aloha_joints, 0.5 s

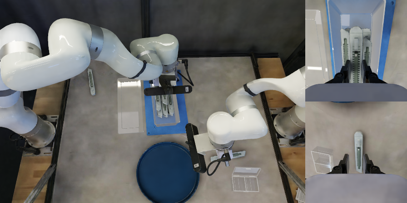R joints 14 0 3 42 9 55 5, -130 -209 88, -9 -26 -96, 99 11 -12, 27. L joints 15 23 1 75 -1 50 105, 160 4 104, 0 0 -100, 6 -100 0, 22. Camera -323 60 978, 43 -1 -90, -3 -100 -1
[0.267, 0.403, 0.014, 1.309, -0.021, 0.866, 1.841, 0.25, 0.237, 0.003, 0.056, 0.741, 0.159, 0.953, 0.087, 0.30]

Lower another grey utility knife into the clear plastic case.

[0.267, 0.403, 0.011, 1.310, -0.021, 0.867, 1.841, 0.00, 0.242, -0.015, 0.059, 0.680, 0.161, 0.856, 0.082, 0.41]
